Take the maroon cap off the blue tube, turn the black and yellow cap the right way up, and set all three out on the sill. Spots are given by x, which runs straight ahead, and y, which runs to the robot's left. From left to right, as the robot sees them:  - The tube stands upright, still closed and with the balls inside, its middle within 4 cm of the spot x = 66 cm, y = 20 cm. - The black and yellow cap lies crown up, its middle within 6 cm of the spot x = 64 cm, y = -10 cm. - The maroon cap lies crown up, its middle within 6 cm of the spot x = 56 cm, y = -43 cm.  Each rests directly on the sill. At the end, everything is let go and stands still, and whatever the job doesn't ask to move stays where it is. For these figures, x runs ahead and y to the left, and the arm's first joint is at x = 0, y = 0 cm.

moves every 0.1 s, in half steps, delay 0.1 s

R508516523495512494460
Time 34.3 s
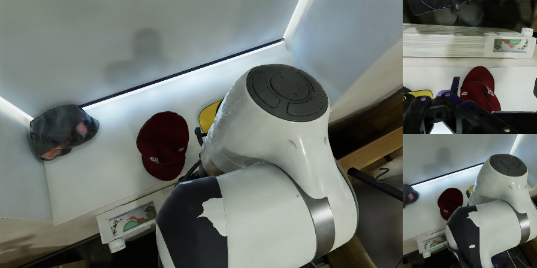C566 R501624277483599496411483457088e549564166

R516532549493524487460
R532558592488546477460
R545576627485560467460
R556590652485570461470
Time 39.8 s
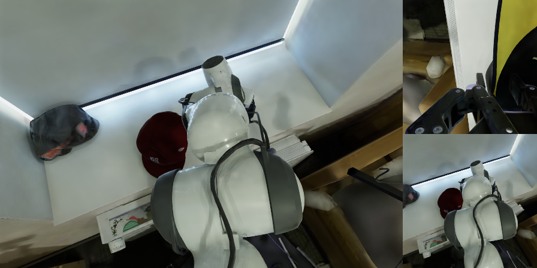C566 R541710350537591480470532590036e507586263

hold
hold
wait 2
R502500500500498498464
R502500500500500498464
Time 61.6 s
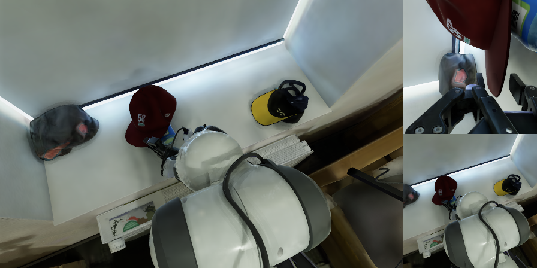C566 R445705333423534554523594474036e510575255

R489508507
R492504503
R494502499
R494502499
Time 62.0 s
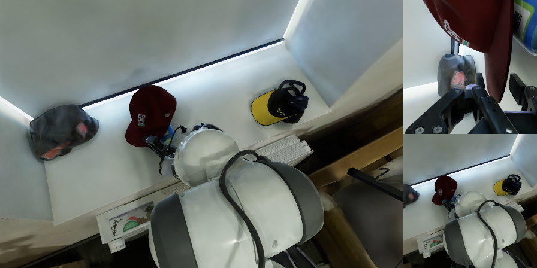C566 R444706335423534554523594474036e509576256

R494502497
R496502498
hold
hold
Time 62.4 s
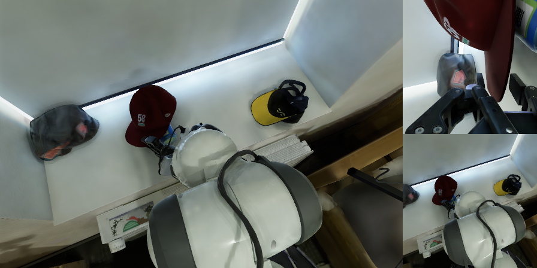C566 R442706334423534554524594474036e509576256

R504502502
R504502502
hold
hold
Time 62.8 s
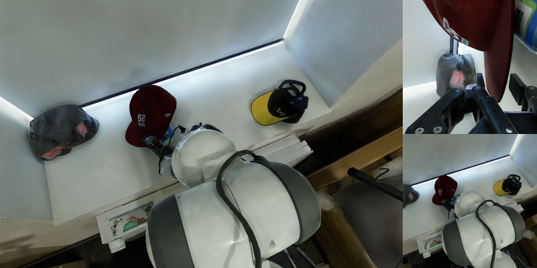C566 R443707334423535554524594474036e508576256

hold
hold
R498498498500500500464
R500498500500500500464
R500498500500500500466
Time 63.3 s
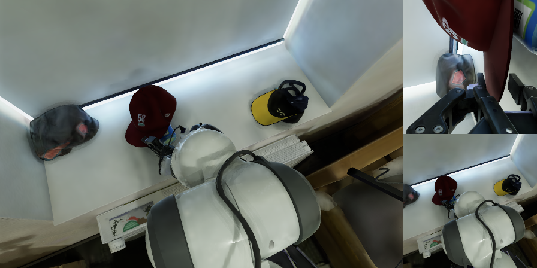C566 R443707334423535554524594474025e508576256

R500498500500500500476
R500498500500500500485
R500498500500500500494
hold
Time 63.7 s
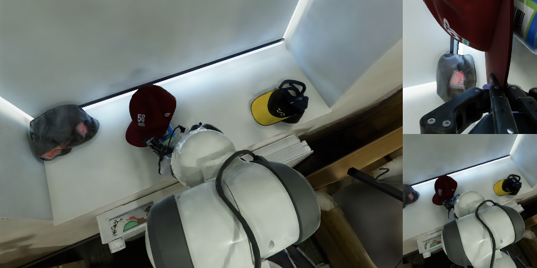C566 R443707335423534554524594474003e508576256

hold
R502502496
R502502496
R502502496
R502502496
R502502496
R502502496
R502502496
R502502496
R502502496
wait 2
R502490496
R502480498
R502458496
R502438496
R501412494
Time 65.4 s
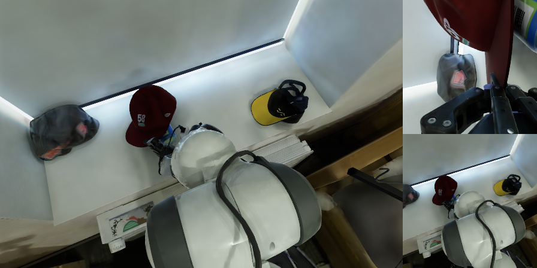C566 R443705334423535554523594473002e508575254

R501390494
R499376492
R497370490
R497382488504496500499
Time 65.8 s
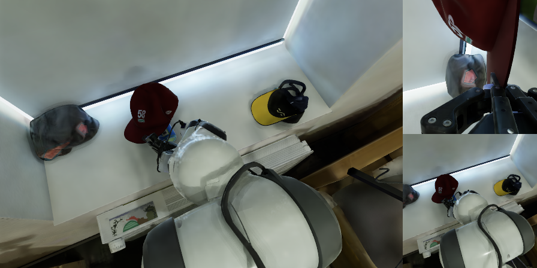C566 R444695335424535555523593472001e509569248

R497396486504496500499
R497426488504496500499
R497450490504496500499
R495466492504494500499
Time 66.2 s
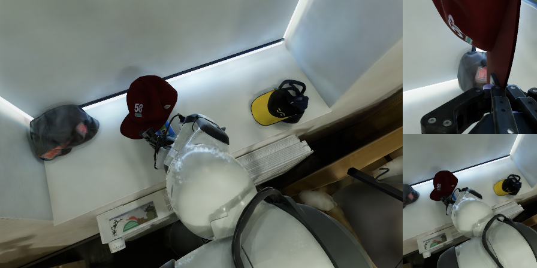C566 R444684334424535555523593472001e511563239

R494476497504494500499
R494476499506494499499
R492474503506496499499
R494476503506496499499
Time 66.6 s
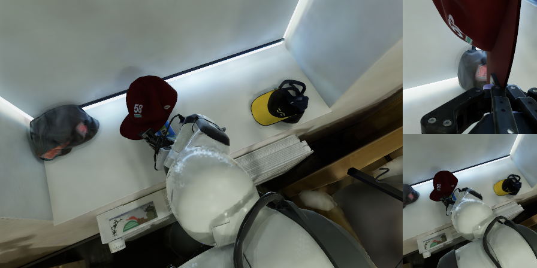C566 R444683333424535554524593472001e511562237

R496480502
R498488502
R502496502
R504502500
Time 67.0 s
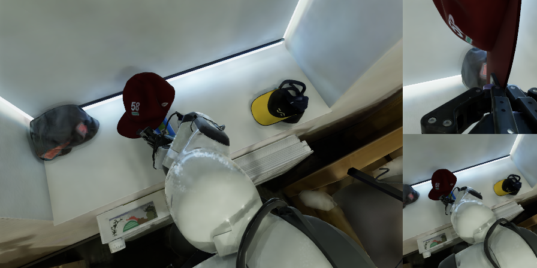C566 R443680333423534554524594475001e511561236

R504506500
R502506500
R500504500
hold
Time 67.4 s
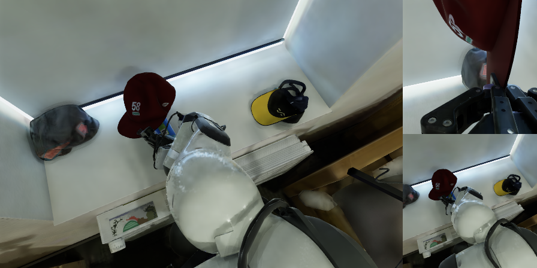C566 R444680333423534554524594475001e512561236

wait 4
R533498507506500501499
R565494510510500503499
R617500524514498505499
R655504532515496507499
R680514540513494507499
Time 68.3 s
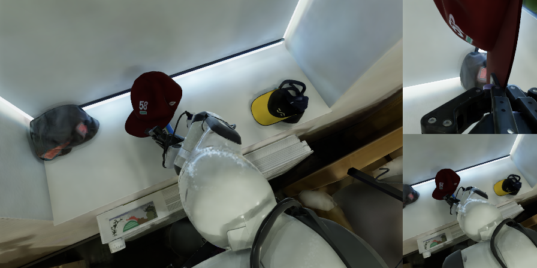C566 R453681335423533554524594477001e515562237

R685526546508492505499
R679536544505488506499
R673542547500484504499
R665548546498482502499
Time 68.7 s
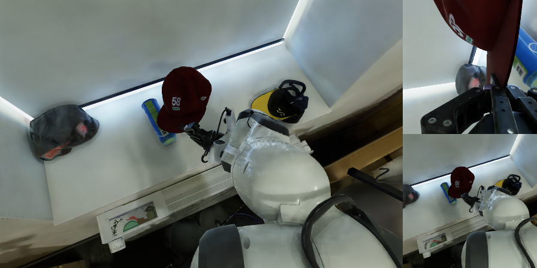C566 R487684340420531552526595483001e525565243

R660554542496480500499
R632566535494476503499
R605578527494474503499
R558590523494480505499
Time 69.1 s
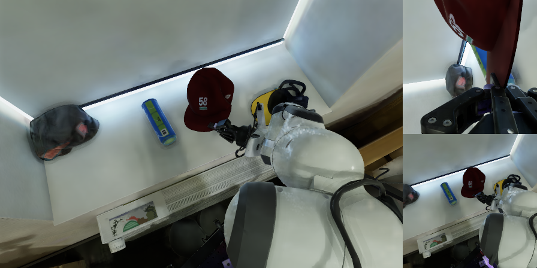C566 R510691343417533544529594484001e533572252

R524598518496486504499
R501584514498490504499
R493566511500492504499
R493538511502492504532
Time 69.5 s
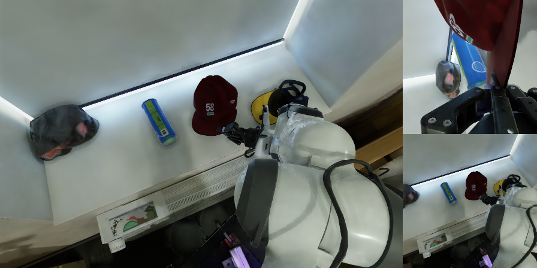C566 R514703344415534539530594482001e537580260

R493516511504494504532
R495508508504496504530
R495504507504496502521
R494504505504496502512
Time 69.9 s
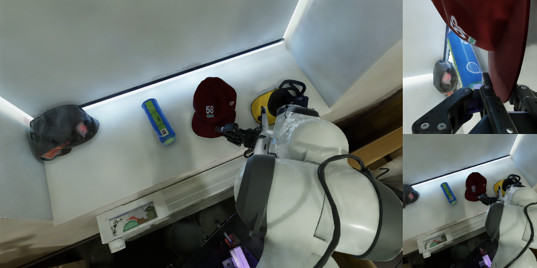C566 R514705345414534539529594483030e538583262

R494506505
R496506504
R498508502
R500506502
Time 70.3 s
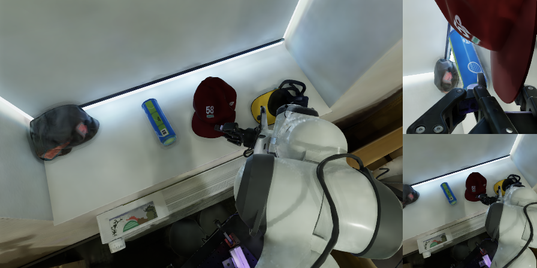C566 R513705346413533538529595484033e538584262

hold
hold
hold
hold
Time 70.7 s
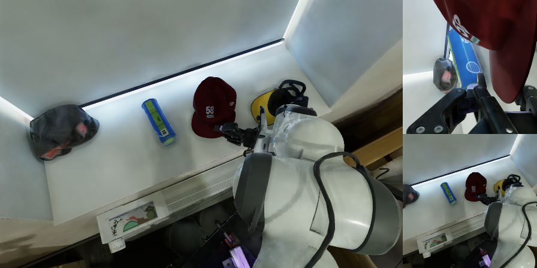C566 R513706346413533538529594485033e537585263

R502510496499500490500
R503522494500500478500
R505542488501500466500
R505554484500500460500
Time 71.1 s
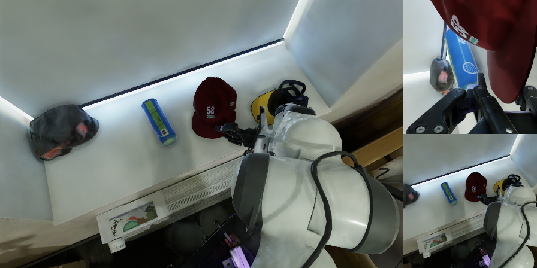C566 R514708346415536537533593486033e536585263

R504552480501500462500
R506544477499500468500
R508528479500502478500
R509514483501504488500
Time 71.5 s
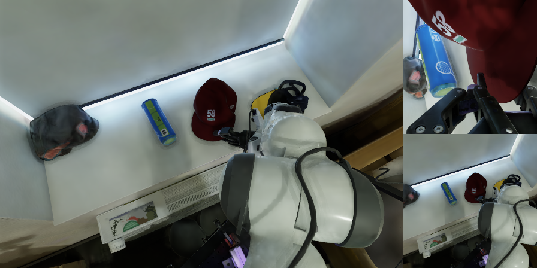C566 R514716345421550536548587487033e532585264

R509504487501504492500
R509500489499506494500
R507500489499506494500
R507500489499506494500
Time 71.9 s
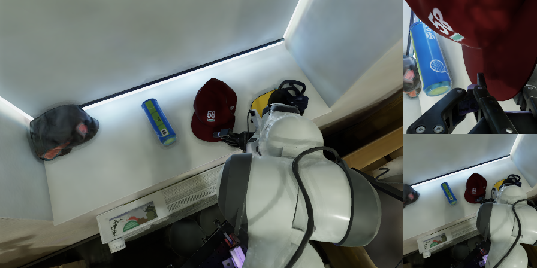C566 R514718344422551535550586487033e531585264

R507500489499506494500
R507500489499504494500
R503500492
R499498494
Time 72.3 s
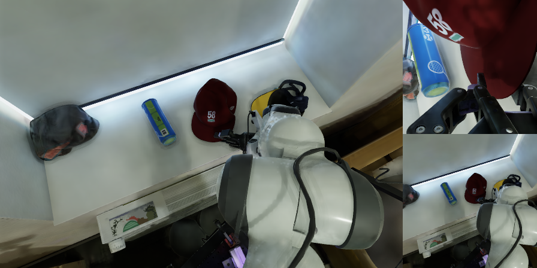C566 R515718343424553537552584486033e531584263

R496498496
R494498501
R494498503
R496498504
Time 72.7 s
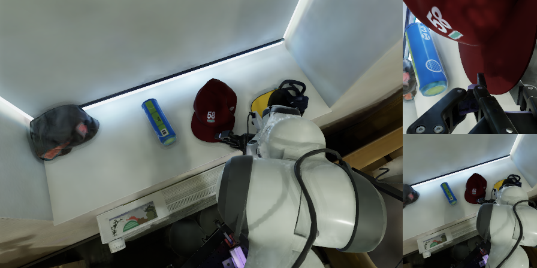C566 R515718342424554537553584486033e531583263

R496498504
R498498504
R500498504
R502498504
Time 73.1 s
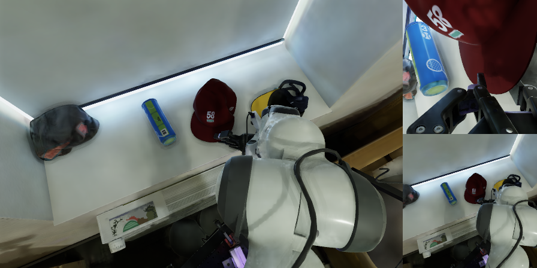C566 R515718342424554537553584486033e531583263

R502498504
R522496496
R541496488
R574472471
R596448455
R557426467492476495500
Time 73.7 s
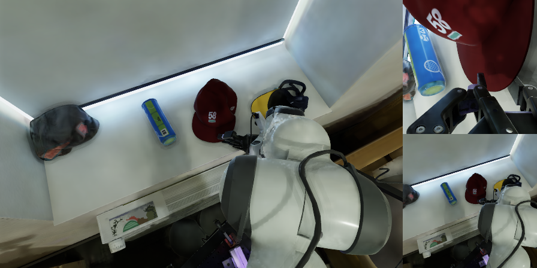C566 R521717341425555538554583486033e532582262

R504410482481456488500
R425410517474442478540
R368420546471436472540
R337436559475438468540
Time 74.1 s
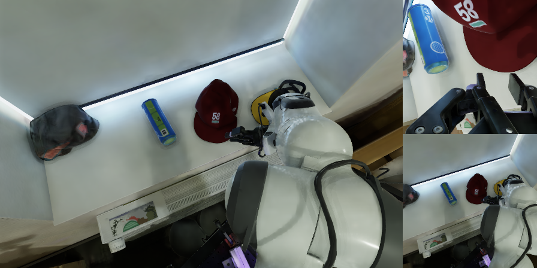C566 R520703341424563515563577495044e530577258

R329450561479442466540
R337462559485450463534
R349468562489454461525
R357482569496458458516
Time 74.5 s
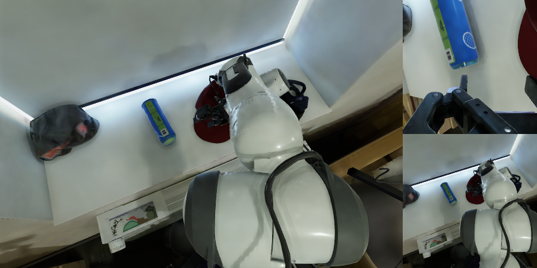C566 R491693350436576491575565512080e517577258

R358496577504460457507
R363516580510462457500
R369530584516462456500
R400546573514466457500
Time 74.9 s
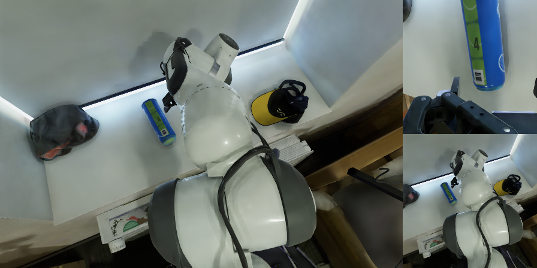C566 R468688359454588485581548533088e505582260

R427556561512468459500
R466550545507480469500
R495540535502490480500
R512528525501498486500
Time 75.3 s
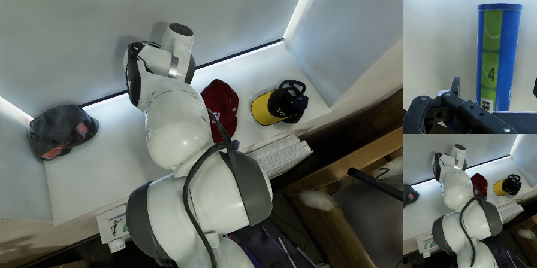C566 R456693364469594485581535548088e497589263

R520520518499502490500
R515516511497502490500
R511516507497502492500
R506516503495502492500
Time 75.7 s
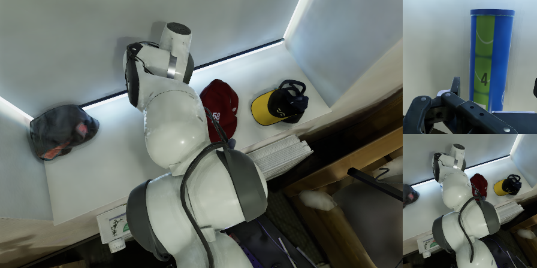C566 R458694366470595486582532548088e496591264

R502512500495500494500
R500506498
hold
R500498498
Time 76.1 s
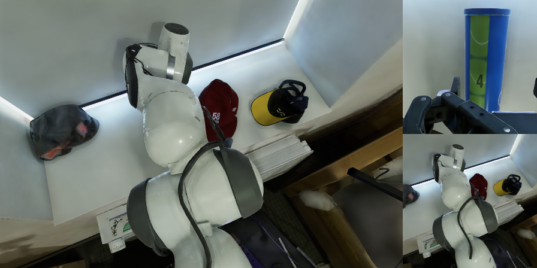C566 R458696367473595485583531547088e496594265

R502496498
R502496498
R502498496
R500498496
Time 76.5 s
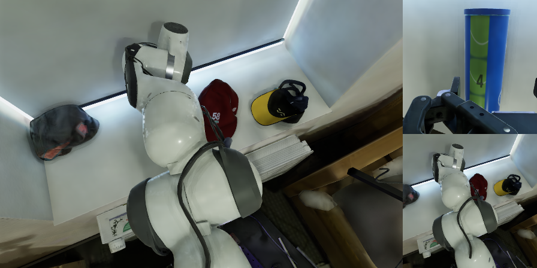C566 R458696367473595484583531547088e495595265

R500498496
R500498496
R500498496
R500498496
R489526489
R478554482
R468588477
R460612481
R461612487504502504500
R465602495505504506500
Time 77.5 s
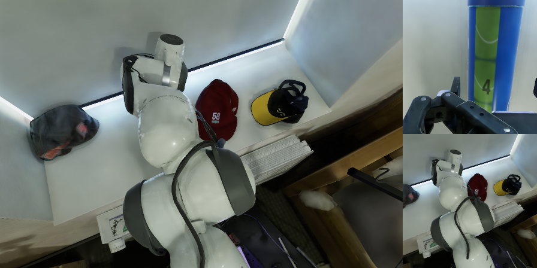C566 R454708362475595482583530547088e493597266

R476574500505504506500
R482550506505502506500e482526504
R487526509507502505500e486516501
R489512513507500505500
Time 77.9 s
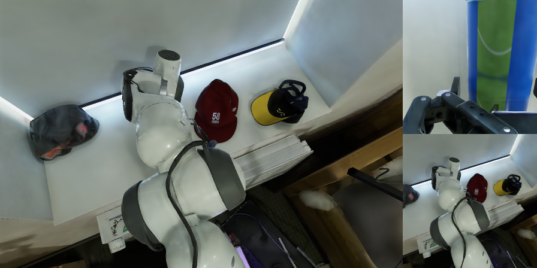C566 R452718360474595482584531545088e490602267

R493506515508498503500
R495506514506498503500
R497506514506498503500
R497506514506498503500
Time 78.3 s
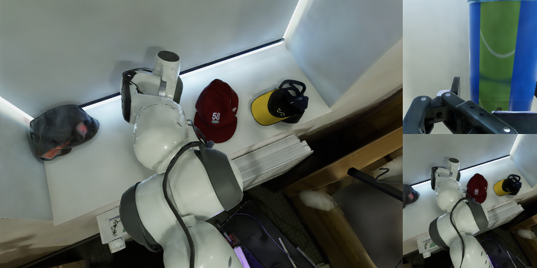C566 R451718360474595482583531545088e490602267

R497508512506498503500
R497508508
R498506502
R500504500
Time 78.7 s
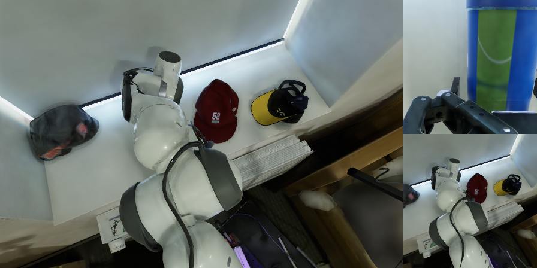C566 R451718362473595485583531547088e489602267

hold
hold
hold
R500498498500502500460
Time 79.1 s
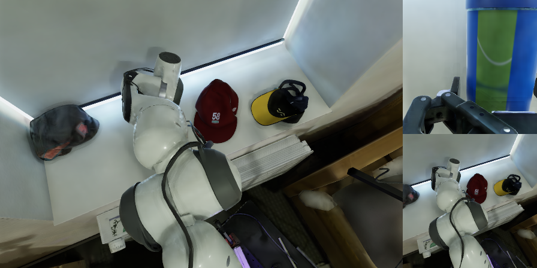C566 R451719362473595485583531547088e489603267

R500498498500500500460
R500498498500500500460
R500498498498500500460
R500498498498500500460
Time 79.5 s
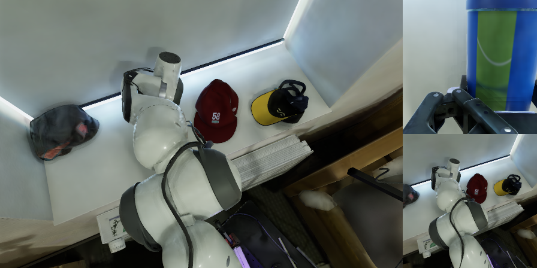C566 R451719362473595485583531547071e489603267

R500498498498500500460
R500498498498500500460
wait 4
R500482498
R500464498
R500432498
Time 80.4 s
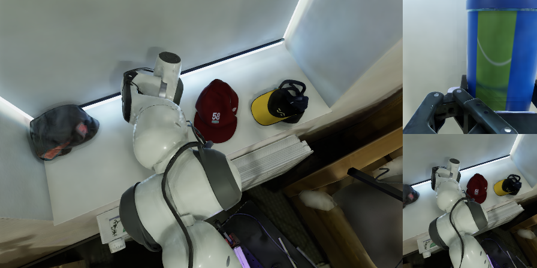C566 R451718362473595485582531547070e489602267

R502400500
R502380498
R504372496
R503404492
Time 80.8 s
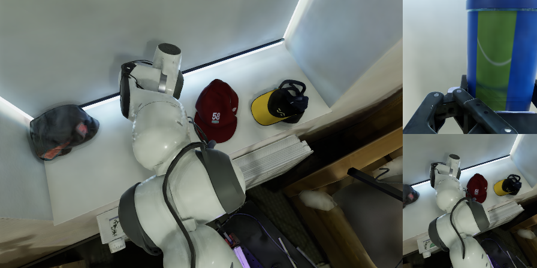C566 R451706363471595485581533548070e490598265

R503442490e496466478
R505474488
R505492488499504494490
R501494490
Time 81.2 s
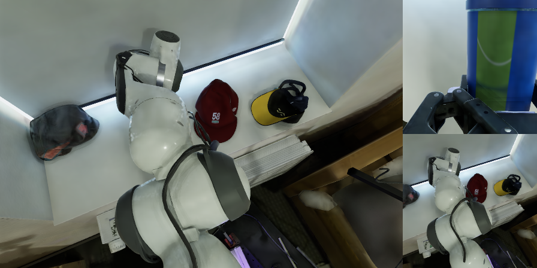C566 R451699363472595485581532548070e491594263

R501492492
R502490496
R502490498
R502490498
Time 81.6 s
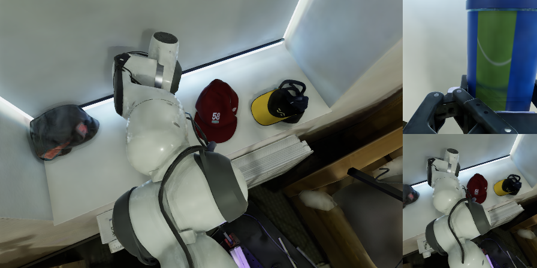C566 R451699362473595484583531547070e490594263

R500492498
hold
hold
R500504502
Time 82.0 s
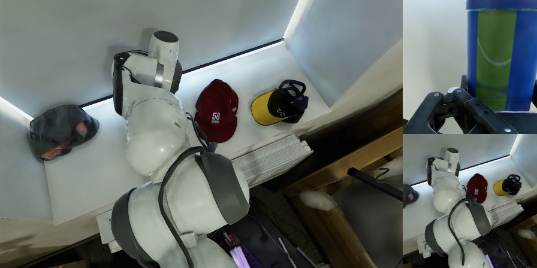C566 R451698361473595484583531546070e490593262

R500504504
R500504504
R500502504
R500502504
